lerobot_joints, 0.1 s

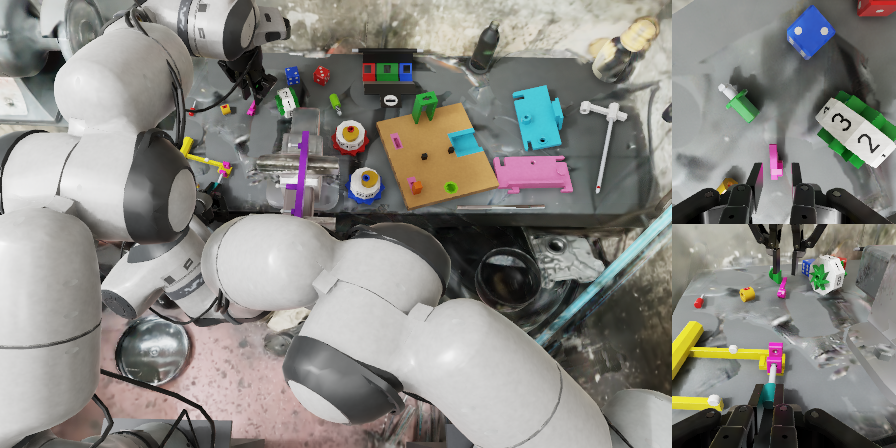R joints 54 62 10 -77 -86 116 130, 531 259 20, 84 -22 -50, -25 -97 2, 13. L joints -7 56 -2 -66 3 121 18, 753 191 54, -2 1 -100, -48 -88 0, 27. Camera 72 -2 922, 39 0 -92, 2 -100 1
{"right_j1.pos": 53.8, "right_j2.pos": 61.6, "right_j3.pos": 10.0, "right_j4.pos": -76.9, "right_j5.pos": -86.1, "right_j6.pos": 116.1, "right_j7.pos": 129.7, "right_grip.pos": 14, "left_j1.pos": -7.1, "left_j2.pos": 56.2, "left_j3.pos": -2.4, "left_j4.pos": -65.8, "left_j5.pos": 2.8, "left_j6.pos": 120.6, "left_j7.pos": 17.7, "left_grip.pos": 31}

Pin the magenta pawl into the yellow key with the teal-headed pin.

{"right_j1.pos": 53.8, "right_j2.pos": 61.6, "right_j3.pos": 10.0, "right_j4.pos": -76.9, "right_j5.pos": -86.1, "right_j6.pos": 116.1, "right_j7.pos": 129.7, "right_grip.pos": 0, "left_j1.pos": -7.1, "left_j2.pos": 58.6, "left_j3.pos": -2.3, "left_j4.pos": -64.1, "left_j5.pos": 2.9, "left_j6.pos": 122.8, "left_j7.pos": 17.6, "left_grip.pos": 30}
